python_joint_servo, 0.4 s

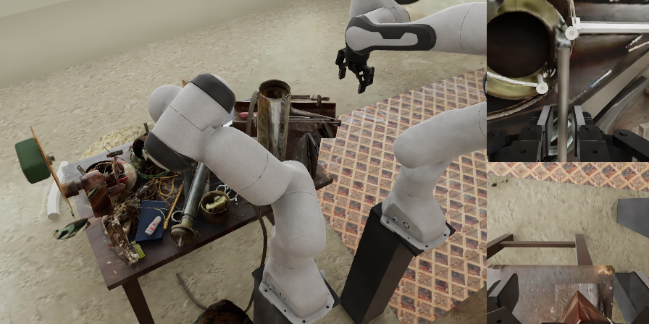R joints 0 -39 1 -153 -1 114 45, 338 -228 310, 1 -2 -100, -100 -2 -1, 85. L joints -115 -37 121 -141 24 144 -58, 425 169 34, -19 -33 -92, 2 -94 34, 16. Camera -470 640 1150, 59 -34 -73, -50 -86 -1
right.servo_j([0.005, -0.689, 0.016, -2.664, -0.014, 1.981, 0.785])
right.gripper.move(0.085)
left.servo_j([-1.999, -0.649, 2.108, -2.457, 0.422, 2.521, -1.011])
left.gripper.move(0.016)

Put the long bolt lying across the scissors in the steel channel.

left.servo_j([-1.995, -0.648, 2.102, -2.454, 0.416, 2.506, -1.010])
left.gripper.move(0.000)
